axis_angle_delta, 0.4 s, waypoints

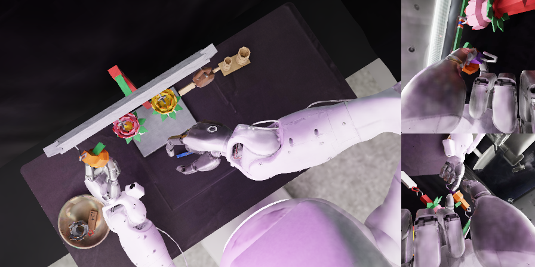R 404 77 321, -1 74 -67, -99 9 12, 30, tips -52 -74 196, -47 -112 196, -27 -77 97, -7 -80 91, 11 -88 81. L 524 234 273, 40 -74 54, 91 32 -24, 12, tips -45 84 190, -45 105 190, -27 77 97, -6 80 92, 12 87 83. Camera 379 24 1045, 6 -5 -100, -58 -81 0

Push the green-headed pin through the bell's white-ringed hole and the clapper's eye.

right position: 0.0 0.0 0.0; rotation: -0.01 -0.76 0.65 0.2; gripper: 3.2; index: 0.0 0.1 0.0; middle: 0.0 0.0 0.0; ring: 0.0 0.0 0.0
left position: 0.5 0.0 -0.1; rotation: 0.55 -0.80 -0.22 0.2; gripper: 0.0; thumb: 0.0 0.0 0.0; index: 0.0 0.0 0.0; ring: 0.0 0.0 0.0
